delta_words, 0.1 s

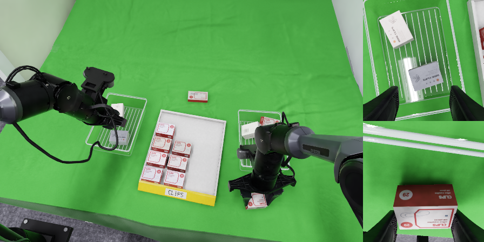R 198 662 159, 1 94 -35, 100 2 8, 51. L -200 561 348, 14 94 32, 93 -1 -37, 48. Camera 689, 0 85 52, 100 0 0

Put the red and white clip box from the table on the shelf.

R up 10 close 8 L right 0 tipaway 0 open 1
